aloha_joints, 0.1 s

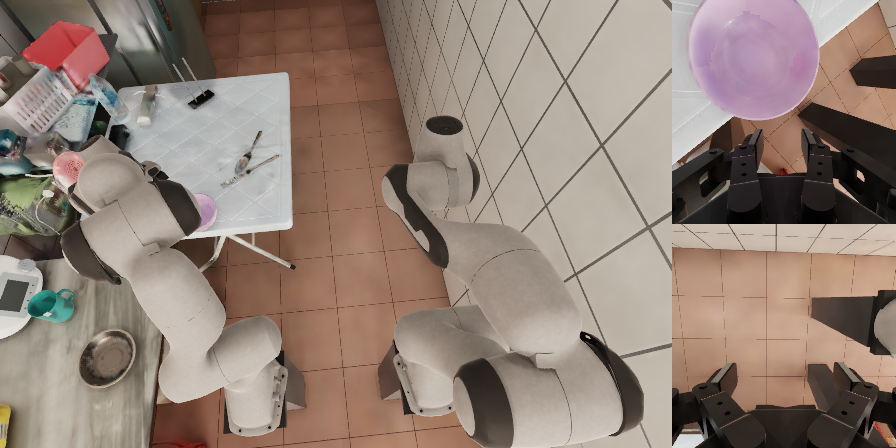R joints 0 -40 1 -154 0 111 44, 319 -245 307, -5 -1 -100, -100 -3 5, 85. L joints 20 23 12 -110 -14 116 31, 485 503 142, -17 -26 -95, -57 -76 31, 36. Camera -146 4 1164, 48 -3 -88, -10 -100 -2
[0.341, 0.403, 0.208, -1.928, -0.239, 2.022, 0.537, 0.42, 0.005, -0.701, 0.018, -2.694, -0.002, 1.945, 0.776, 1.00]

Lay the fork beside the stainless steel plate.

[0.238, 0.437, 0.153, -1.896, -0.188, 2.145, 0.484, 0.42, 0.005, -0.701, 0.018, -2.694, -0.002, 1.945, 0.776, 1.00]
